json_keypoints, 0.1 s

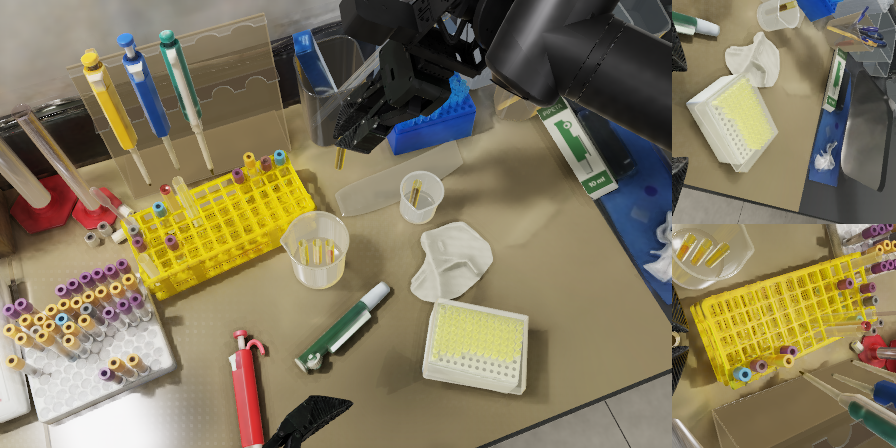R 557 -159 170, 13 55 -83, 97 -24 0, 11. L 211 -58 200, 33 -76 -56, -92 -40 0, 60. Camera 150 2 832, 40 -15 -90, -35 -94 0
{"right": {"points": [541.0, -224.7, 269.5, 541.8, -155.4, 170.3, 572.0, -162.8, 170.3]}, "left": {"points": [171.5, 33.7, 266.9, 174.5, -73.5, 199.9, 247.7, -41.6, 199.8]}}

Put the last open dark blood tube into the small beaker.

{"right": {"points": [506.8, -302.1, 274.0, 511.8, -236.2, 173.2, 534.8, -242.0, 173.2]}, "left": {"points": [171.7, 33.8, 266.7, 174.7, -73.4, 199.7, 247.9, -41.6, 199.6]}}
